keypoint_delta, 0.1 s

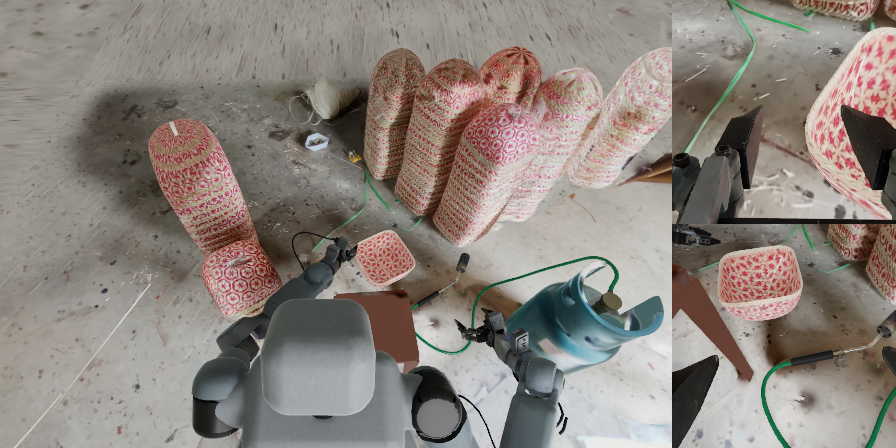R 425 1162 388, -31 59 75, 93 2 37, 101. L 61 1345 756, 42 52 75, 87 0 -49, 51. Camera 1537, 0 85 53, 100 0 0

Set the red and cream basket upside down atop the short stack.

L502499500496500502504500498
